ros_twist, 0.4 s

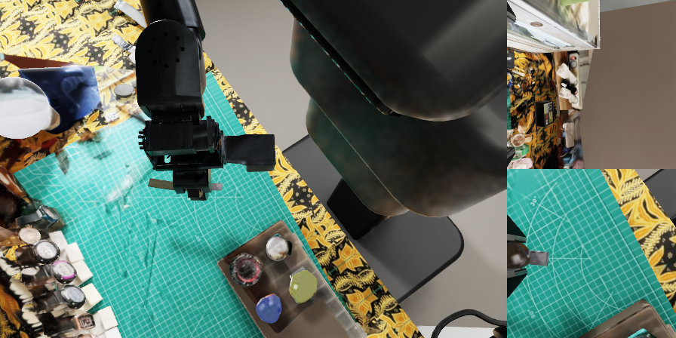R 174 -157 72, 0 1 -100, 55 83 1, 26. L 262 234 294, 96 -13 -23, -14 -99 -1, 107. Camera 227 83 830, -18 -26 -95, -82 58 0

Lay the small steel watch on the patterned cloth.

right_twist: {linear: {x: 0.005, y: -0.145, z: 0.000}, angular: {x: 0.01, y: 0.01, z: -0.33}}
right_gripper: {position: 0.000}
left_twist: {linear: {x: 0.000, y: 0.000, z: 0.000}, angular: {x: 0.00, y: 0.00, z: 0.00}}
left_gripper: {position: 0.107}
